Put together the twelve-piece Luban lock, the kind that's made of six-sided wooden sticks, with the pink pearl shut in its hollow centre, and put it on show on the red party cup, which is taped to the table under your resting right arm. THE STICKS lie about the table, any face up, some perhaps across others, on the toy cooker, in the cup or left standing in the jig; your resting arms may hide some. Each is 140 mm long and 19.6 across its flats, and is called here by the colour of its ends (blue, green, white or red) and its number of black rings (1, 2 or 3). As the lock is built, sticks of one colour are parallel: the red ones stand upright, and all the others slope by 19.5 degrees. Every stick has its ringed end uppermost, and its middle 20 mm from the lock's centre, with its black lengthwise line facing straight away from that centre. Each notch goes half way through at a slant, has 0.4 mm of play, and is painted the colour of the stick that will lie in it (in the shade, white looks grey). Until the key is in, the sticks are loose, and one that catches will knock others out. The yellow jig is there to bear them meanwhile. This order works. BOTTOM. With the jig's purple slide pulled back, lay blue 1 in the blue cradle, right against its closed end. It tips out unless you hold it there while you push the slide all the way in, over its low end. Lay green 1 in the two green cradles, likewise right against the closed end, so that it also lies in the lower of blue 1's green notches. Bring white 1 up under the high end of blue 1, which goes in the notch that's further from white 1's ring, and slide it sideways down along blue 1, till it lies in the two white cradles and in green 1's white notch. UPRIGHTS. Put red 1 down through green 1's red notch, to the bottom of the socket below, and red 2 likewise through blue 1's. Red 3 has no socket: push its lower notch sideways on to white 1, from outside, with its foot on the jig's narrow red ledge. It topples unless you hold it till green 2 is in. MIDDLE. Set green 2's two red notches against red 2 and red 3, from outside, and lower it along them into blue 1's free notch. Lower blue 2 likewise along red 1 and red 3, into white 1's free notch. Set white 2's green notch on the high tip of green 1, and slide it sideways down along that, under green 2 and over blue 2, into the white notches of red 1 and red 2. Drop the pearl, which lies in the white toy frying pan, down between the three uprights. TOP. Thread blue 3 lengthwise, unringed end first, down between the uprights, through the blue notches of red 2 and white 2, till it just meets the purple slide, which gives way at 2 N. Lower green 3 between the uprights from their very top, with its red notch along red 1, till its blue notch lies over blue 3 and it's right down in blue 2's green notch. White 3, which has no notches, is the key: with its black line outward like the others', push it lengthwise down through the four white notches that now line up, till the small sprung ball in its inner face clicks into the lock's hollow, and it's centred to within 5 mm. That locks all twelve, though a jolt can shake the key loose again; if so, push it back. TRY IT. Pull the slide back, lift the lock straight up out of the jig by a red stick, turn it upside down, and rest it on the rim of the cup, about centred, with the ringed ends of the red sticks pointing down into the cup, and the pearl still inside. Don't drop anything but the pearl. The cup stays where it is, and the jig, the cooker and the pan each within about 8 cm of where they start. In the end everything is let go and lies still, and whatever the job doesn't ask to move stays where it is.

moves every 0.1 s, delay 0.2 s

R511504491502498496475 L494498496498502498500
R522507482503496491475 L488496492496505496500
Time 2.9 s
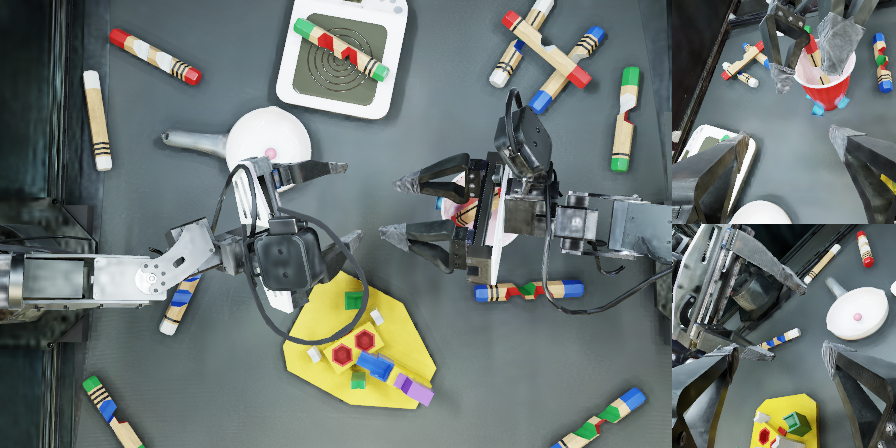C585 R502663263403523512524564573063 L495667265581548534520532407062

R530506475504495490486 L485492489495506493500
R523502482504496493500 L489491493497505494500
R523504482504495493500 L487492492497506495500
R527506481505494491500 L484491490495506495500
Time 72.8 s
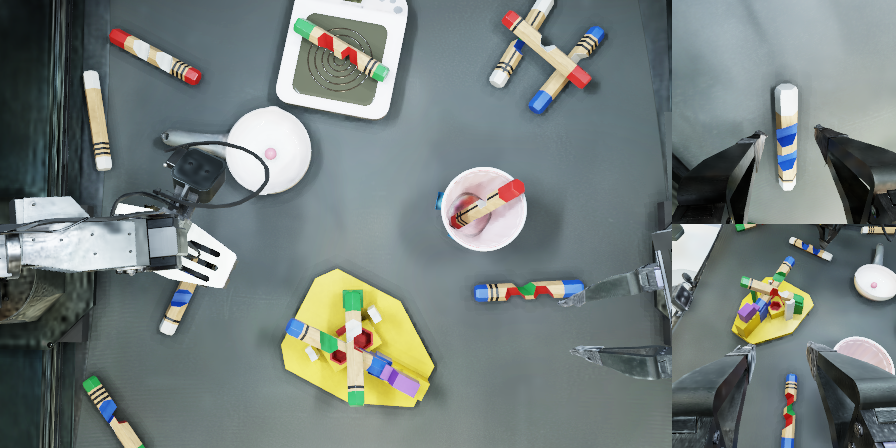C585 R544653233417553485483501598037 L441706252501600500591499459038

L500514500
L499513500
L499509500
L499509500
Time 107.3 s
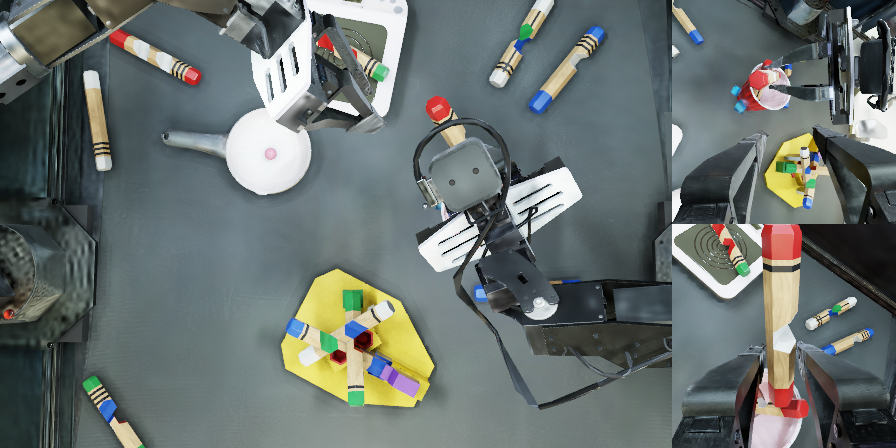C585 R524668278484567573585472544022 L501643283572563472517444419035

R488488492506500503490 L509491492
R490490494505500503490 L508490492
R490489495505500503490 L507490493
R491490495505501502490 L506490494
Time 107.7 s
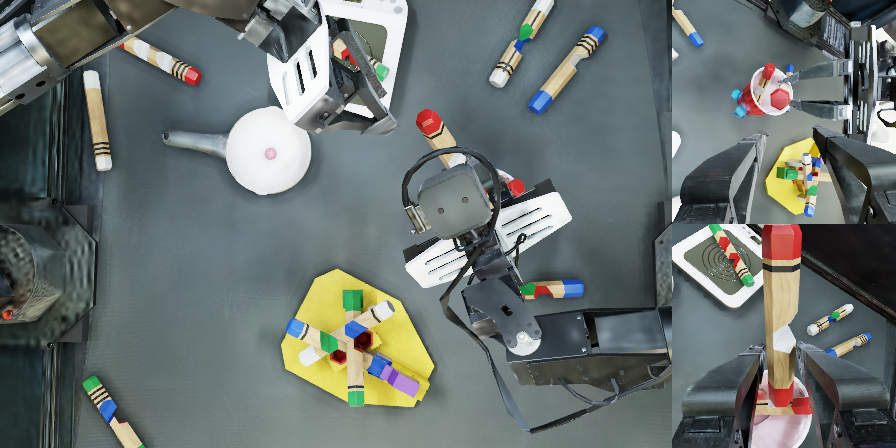C585 R521665274483562577586471542022 L504645282573563472517444419035

R492491496504500502490 L504490496
R494493498503500502490 L501490497
R495494499 L500489497
R495495500 L500487496
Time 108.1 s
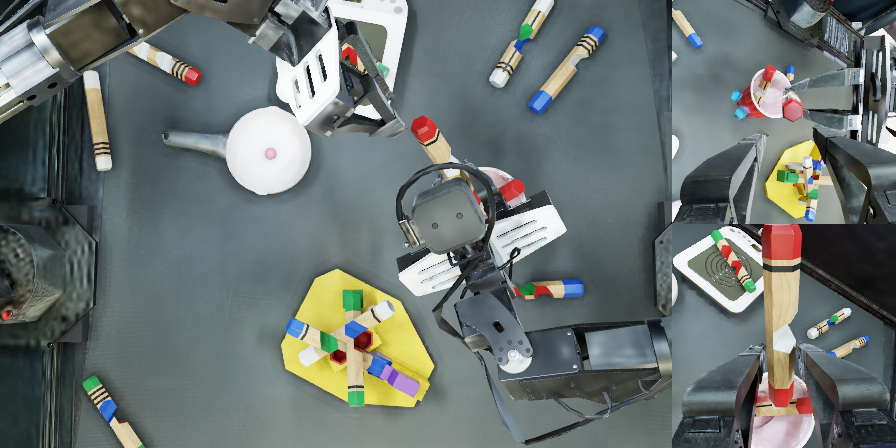C585 R519664273484559579587470540022 L506646282573563472517444419035

R496494500 L500487497
R495494500 L500488496
R497496499 L500487497
R498497499 L500488497
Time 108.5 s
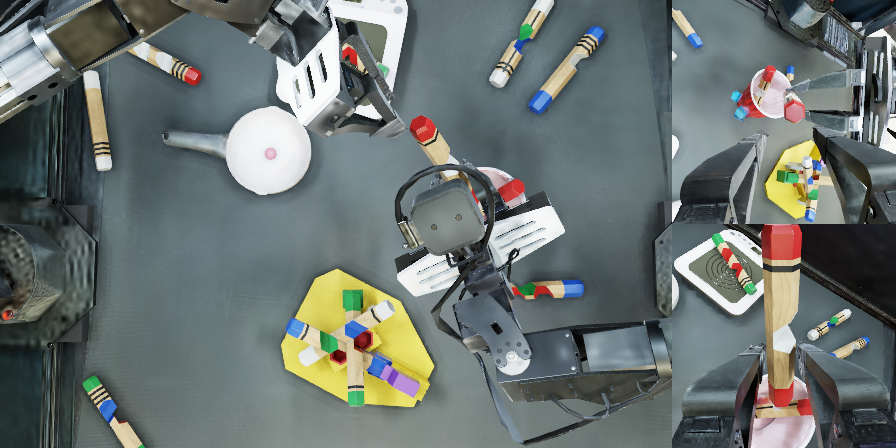C585 R519663273483558580587471540022 L506646282573563472517444419035

L500489497
L499490497
L499490498
L499494498
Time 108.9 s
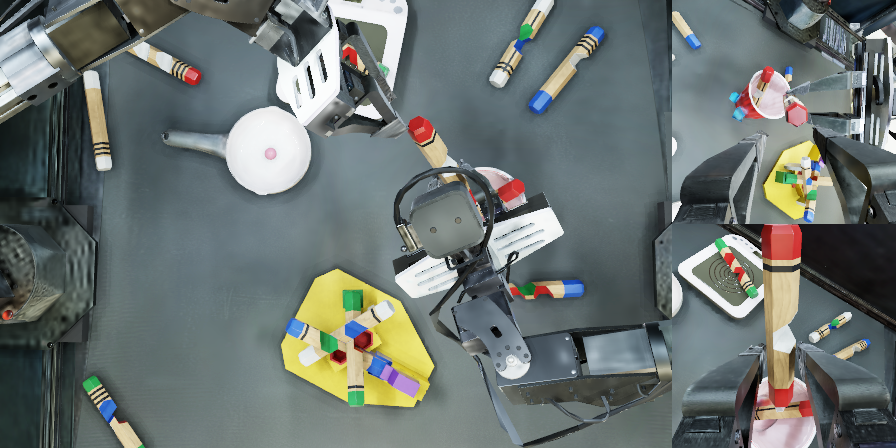C585 R518662273483557580587471540022 L506645282573562472517444419035

L499496499
hold
hold
hold
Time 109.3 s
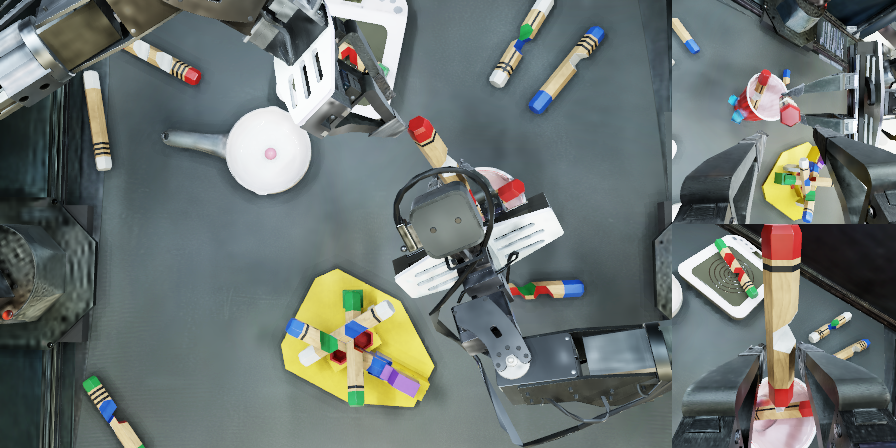C585 R518662273483557580587471540022 L506643282574561472516444419035

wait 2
L506505497499500501500
L510509495
L512510496
L512514497
L511514500
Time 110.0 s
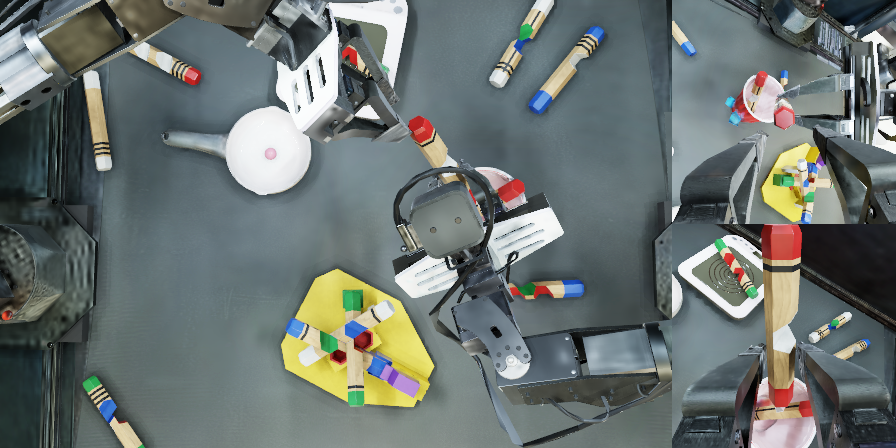C585 R518662273483557580587471540022 L507643280574561472514444418035

L510514499
L508511500
L507511501
L508512501
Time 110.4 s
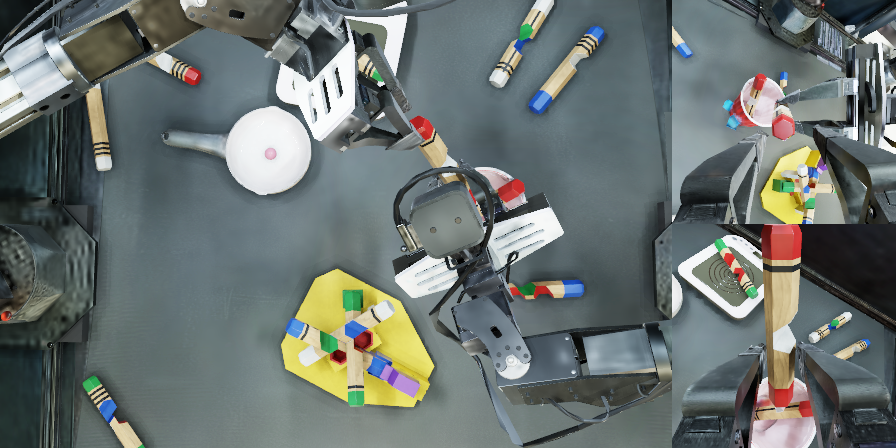C585 R518662273483557580587471540022 L510645279574561472514444418035

L509513500
L509512499
L506510500
L504509501
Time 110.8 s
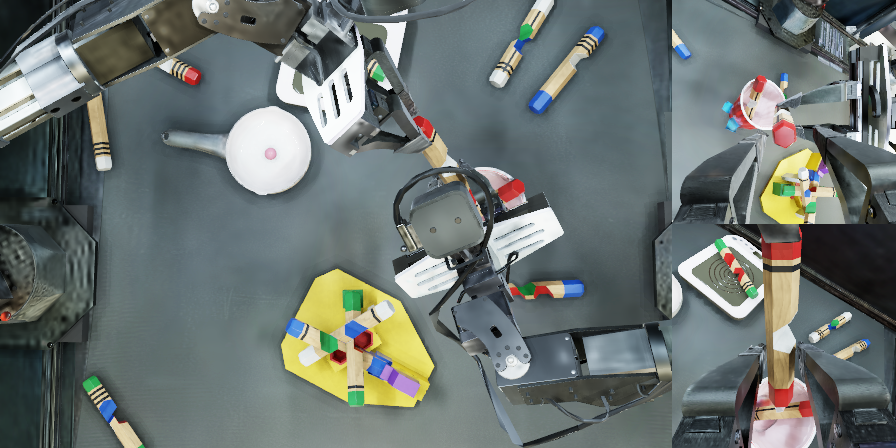C585 R518662273483557580587471540022 L511647278574561472514444418035

L503507502
L503508502
L503507502
L502506501
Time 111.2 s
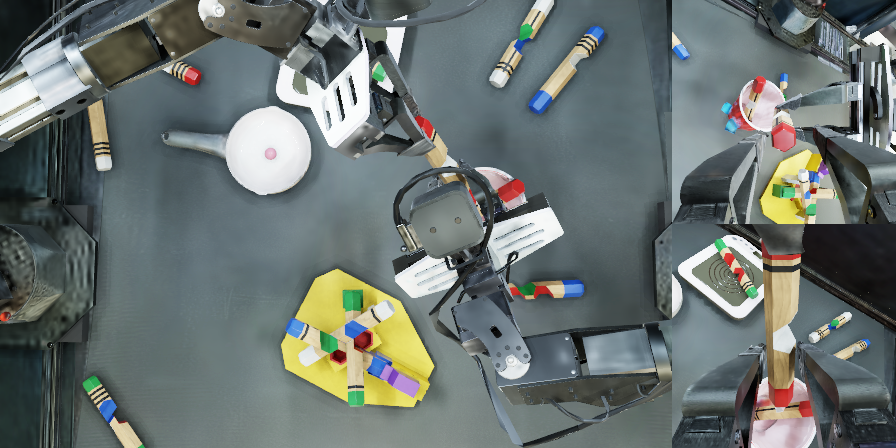C585 R518662273483557580587471540022 L512647278574561472514444418035

L501503502
hold
hold
hold
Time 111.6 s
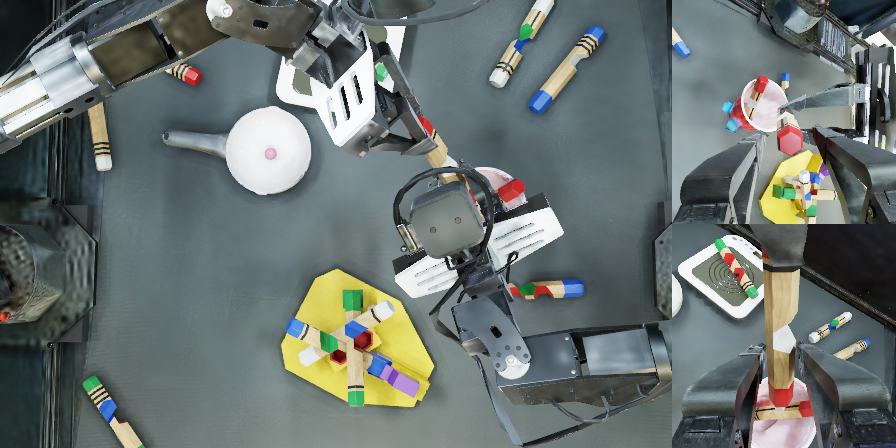C585 R518662273483557580587471540022 L513649279574561471516444419035

hold
L500501500500500501464
L500500500500500500464
L500500500500500500479
L500501499500500500481
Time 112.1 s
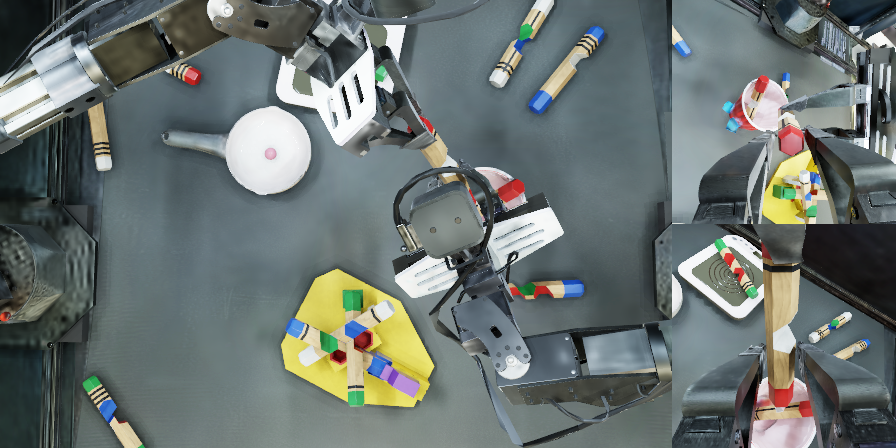C585 R518662273483557580587471540022 L513649279573562472516444419020

L500501499500500500481
L500500499500500500481
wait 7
R500500500500500500515
R500500501500500500515
R500500500500500500512
hold
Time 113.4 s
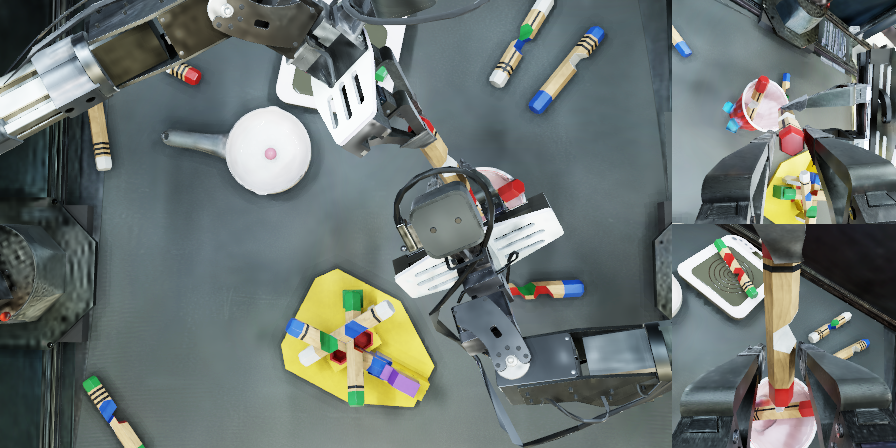C585 R518662273483557580587471539028 L513649279574562472516444419019

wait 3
R501498500
R502495500499499501500
R504490489
R507483480
R510482471499495501500 L499497500
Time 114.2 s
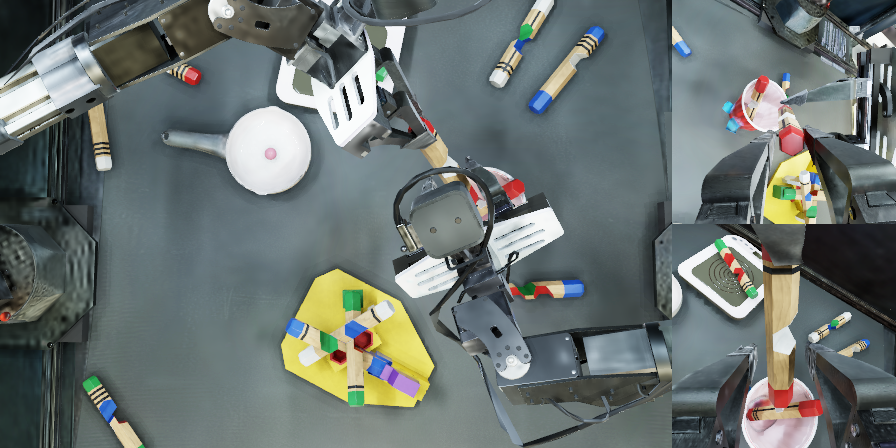C585 R518662273482557580587471540035 L513649279574562472516444419019

R512482469498491501500 L499495499
R513488473497485502500 L497490492503503500490
R515495479496481503500 L495485486506506500490
R515500483495479503500 L494483472510511501490
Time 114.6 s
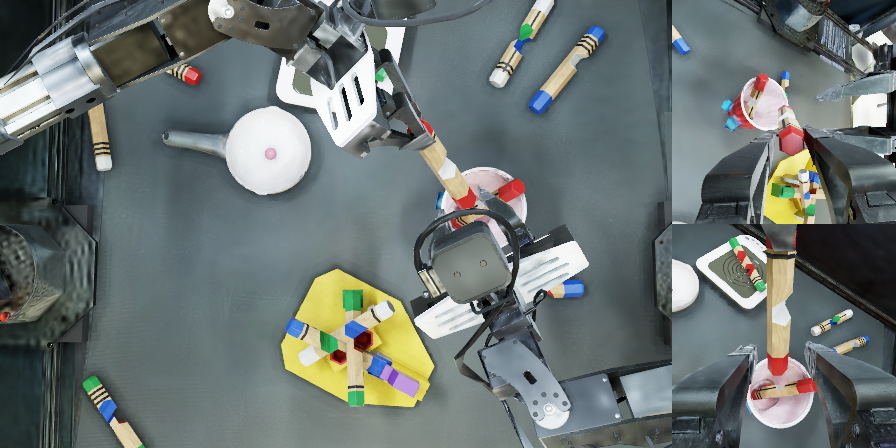C585 R521656263475558578584473547035 L512649278573562471516444419019

R515502484496479503500 L494481463513515502490
R511503489497486502500 L497484472510511501490
R510503488497486501500 L496488472511512501490
R512504487497483501500 L495493470513513502490
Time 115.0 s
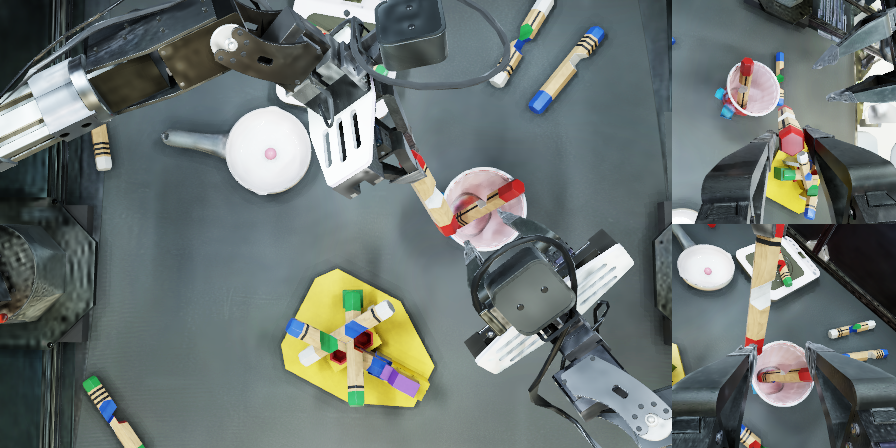C585 R526655257455560566572479567035 L510648269565569468508452413019

R509503489498487501500 L496492479510510500490
R510504488498486502500 L496494472510511500490
R512505485497483502500 L494497471512513501490
R514504483496480502500 L491502467515516503490
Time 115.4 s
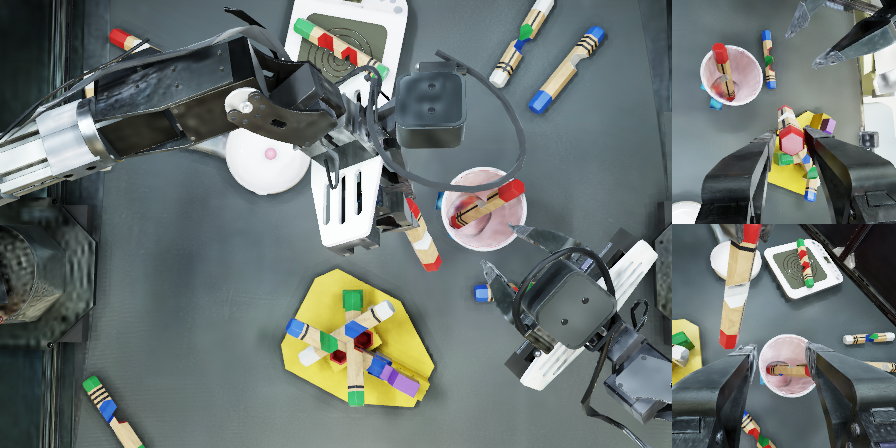C585 R529654253443560556560484578035 L509649259557575468498462408019

R514505482496479502500 L491503462516517503490
R513505483496479502500 L493505462515517503490
R512505483496480502500 L495507464514516503490
R509506488497487501500 L498504476510512502490
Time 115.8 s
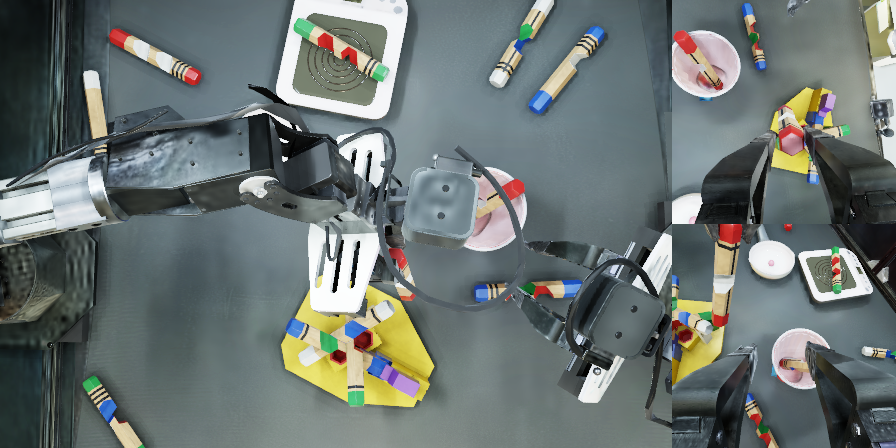C585 R533653248429559538540489591035 L505653246546583470483476405019

R509506489497488501500 L498509476510512503490
R511506487497484501500 L497512474512513504490
R508506490497488500500 L499511479509510503490
R508506490496488501500 L497512474510511502490
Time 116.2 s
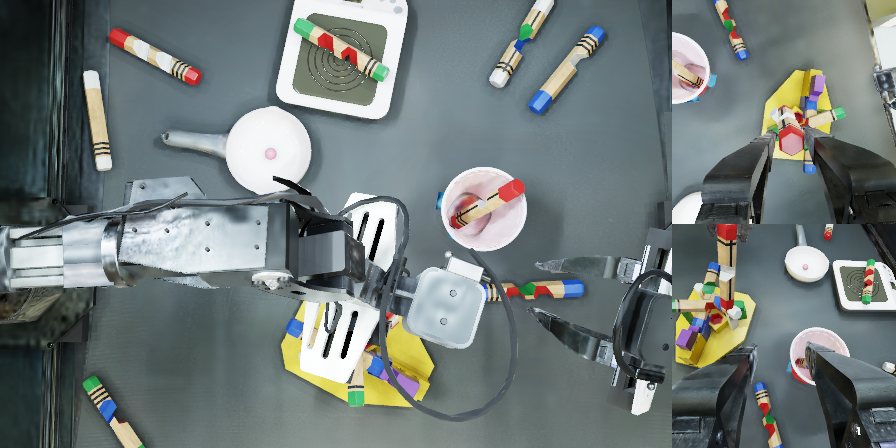C585 R537653242421558521520493598035 L503656236537589475469486406019

R509507487496486501500 L496514475511512502490
R507506490496489501500 L497513479510510501490
R506506491496491500500 L498518486506507500490
R505506491497491499500 L499521496503503500490
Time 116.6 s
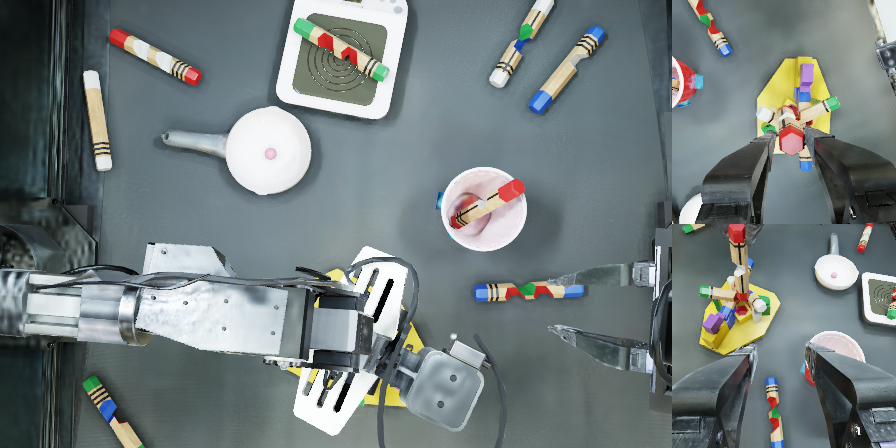C585 R540652238417555505503496600035 L501660226531593480457495410019

R504506492496492499500 L499522502
R503506493496494500500 L499518503
R502506494496496500500 L499514503
R502506494496496499500 L498510503
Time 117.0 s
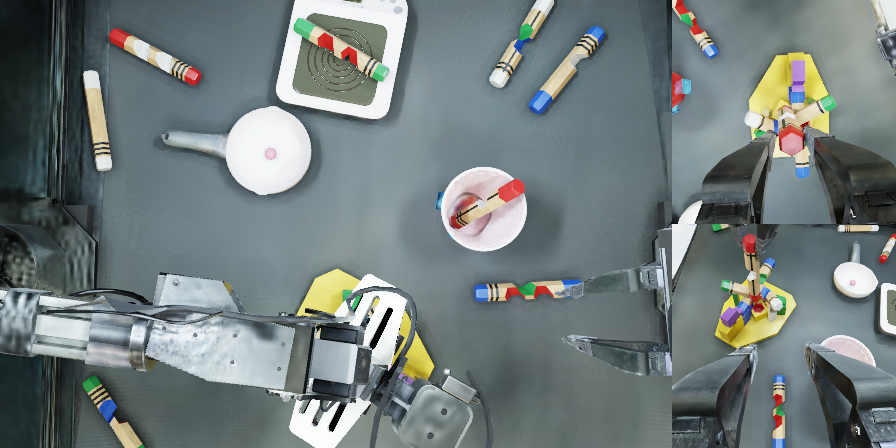C585 R542652236416554494491497600035 L500667223529594482453498412019

R502506494497496499500 L497507502
R501507496497497499500 L497505503
R501506495497496499500 L497502501
R500506497497498498500 L498499502501501497490
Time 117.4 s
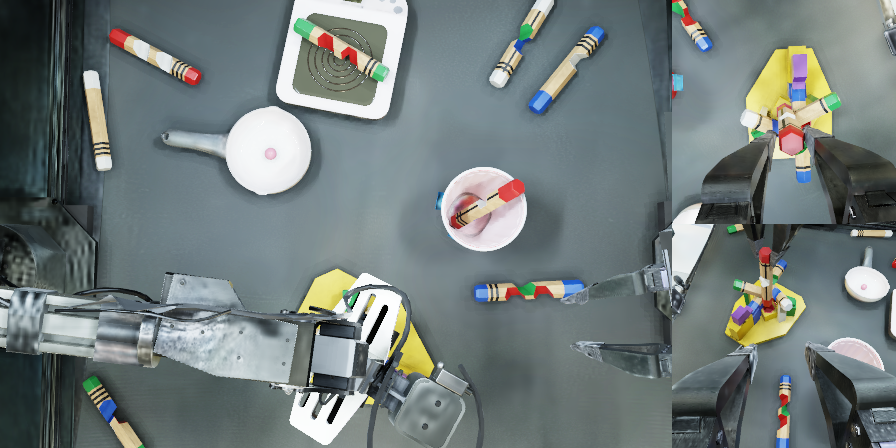C585 R544652234416553488485498599035 L499672223528594482453497412019

R499506499496500498500 L501498501
R499507499498500498500 L503497501501500498490
R498506500 L502497501
R498506500 L502497501
